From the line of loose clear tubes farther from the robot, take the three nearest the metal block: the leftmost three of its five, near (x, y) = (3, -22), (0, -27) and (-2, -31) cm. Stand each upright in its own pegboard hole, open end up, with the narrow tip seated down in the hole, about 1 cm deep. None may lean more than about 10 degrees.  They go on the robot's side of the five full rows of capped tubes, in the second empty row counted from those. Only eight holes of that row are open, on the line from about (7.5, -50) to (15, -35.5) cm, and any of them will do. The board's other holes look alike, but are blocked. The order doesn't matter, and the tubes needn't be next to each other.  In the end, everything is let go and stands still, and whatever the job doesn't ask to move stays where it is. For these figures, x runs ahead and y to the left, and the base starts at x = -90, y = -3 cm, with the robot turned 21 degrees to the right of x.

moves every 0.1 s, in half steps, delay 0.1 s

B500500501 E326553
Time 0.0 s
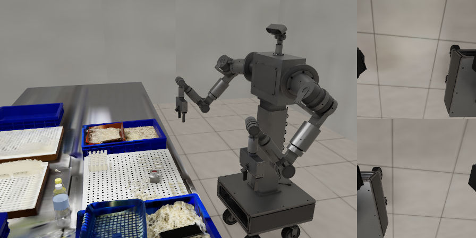C520 R506721848500600500468500595096e554703873 L593718599502600502467499595096e641703611 E497538

E326553
E373518
E444501
E487501
hold
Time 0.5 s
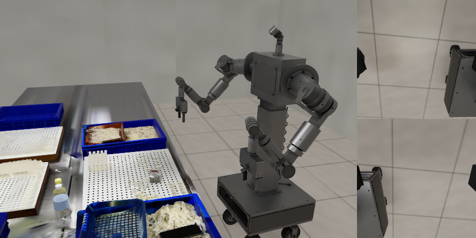C520 R506721848500600500468500595096e554702873 L593718599502600502467499595096e641702611 E465548

hold
R500486500e500486500 L500486500e500486500
R500472500e500472500 L500472500e500472500
R500466500e500466500 L500466500e500466500
R500466500e500466500 L500466500e500466500
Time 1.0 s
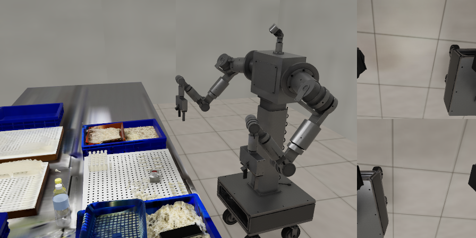C520 R506718848500600500468500595096e554699873 L593715599502600502467499595096e641699611 E465548

R500464500e500464500 L500464500e500464500
R500464500e500464500 L500464500e500464500
R500466500e500466500 L500466500e500466500
R500466500e500466500 L500466500e500466500
R500466500e500466500 L500466500e500466500
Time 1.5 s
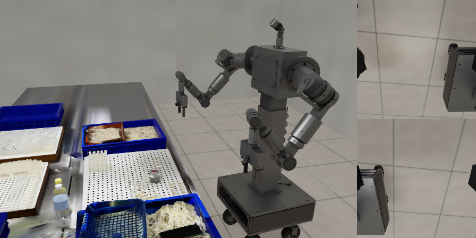C520 R506709848500600500468500595096e554690873 L593706599502600502467499595096e641690611 E465548

R500464500e500464500 L500464500e500464500
R500464500e500464500 L500464500e500464500
R500466500e500466500 L500466500e500466500
R500466500e500466500 L500466500e500466500
R500466500e500466500 L500466500e500466500
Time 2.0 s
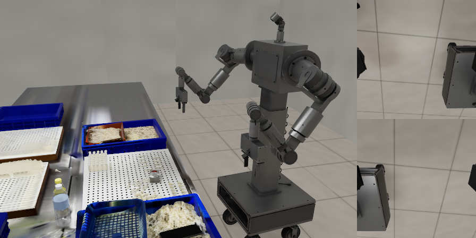C520 R506700848500600500468500595096e554682873 L593697599502600502467499595096e641682611 E465548

R500466500e500466500 L500466500e500466500
R500464500e500464500 L500464500e500464500
R500464500e500464500 L500464500e500464500
R500466500e500466500 L500466500e500466500
R500466500e500466500 L500466500e500466500
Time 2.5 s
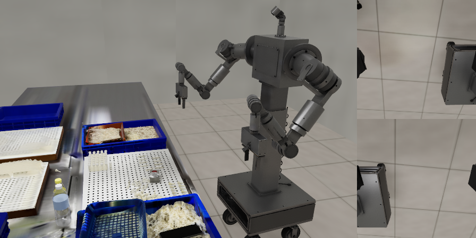C520 R506692848500600500468500595096e554673873 L593689599502600502467499595096e641673611 E465548

R500464500e500466500 L500464500e500464500
R500464500e500464500 L500464500e500464500
R500474500e500474500 L500474500e500474500
R500488500e500488500 L500488500e500488500
Re502496501 Le502496501
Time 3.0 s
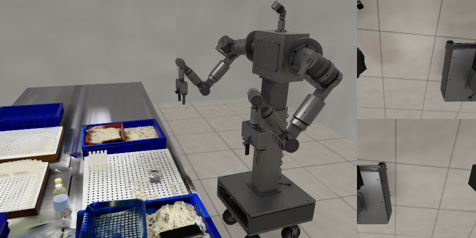C520 R506684848500600500468500595096e553666873 L593681599502600502468499595096e641666611 E465548

Re504496501 Le502496501
Re504496499 Le502496501
Re504496501 Le502496501
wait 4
B505502504
B509504508
B514507511
B517509513
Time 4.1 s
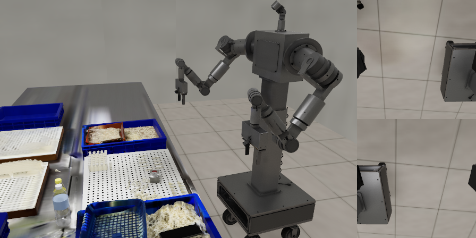C520 R505684847500600500468500595096e552666872 L593681599502600502467499594096e641666610 E465548

B518510514
B519510515
B519510515
B519510516
B519510516
